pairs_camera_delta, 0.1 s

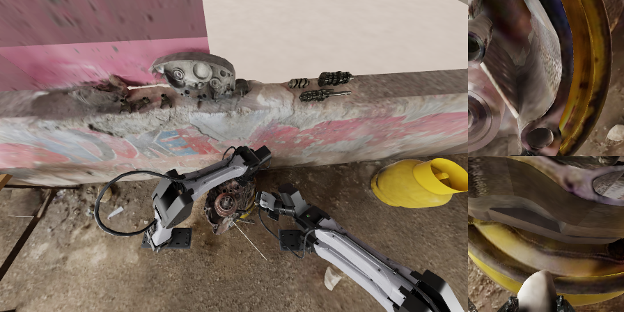R 119 224 656, -64 15 75, 30 -86 42, 19. L 54 112 681, 5 42 91, 72 -64 26, 8. Camera 979, 0 -44 -90

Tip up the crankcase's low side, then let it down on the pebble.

R: position x=+0 y=+1 z=+0 rotation rx=-0.1 ry=+0.3 rz=-0.2 grip=-4 | L: position x=-3 y=-4 z=-9 rotation rx=-0.9 ry=-2.2 rz=+1.1 grip=-8
